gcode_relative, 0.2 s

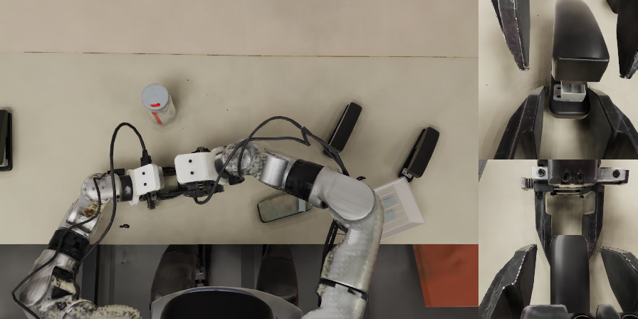R 245 74 44, -16 68 -71, 98 22 -1, 51. L 242 84 9, 19 -88 -43, -98 -22 1, 29. Camera 153 -2 855, 16 -3 -99, 3 -100 3

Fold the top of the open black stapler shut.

T1 G91 G1 X4.7 Y-14.3 Z25.1 A-0.3 B-0.3 C-0.5 S51.5
T2 G91 G1 X0.1 Y0.3 Z0.1 A0.0 B0.0 C0.0 S0.0
